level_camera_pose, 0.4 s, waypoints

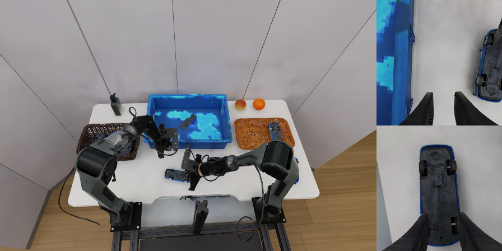R -5 943 348, -53 83 18, 22 -7 97, 28. L -88 867 451, 36 93 2, 4 1 -100, 20. Camera 1018, 0 84 55, 100 0 0
R499736337447583518522493597028 L478717363536593502504501400020

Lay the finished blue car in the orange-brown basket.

R496733337463593507517500599049 L489717397531594514543500409046
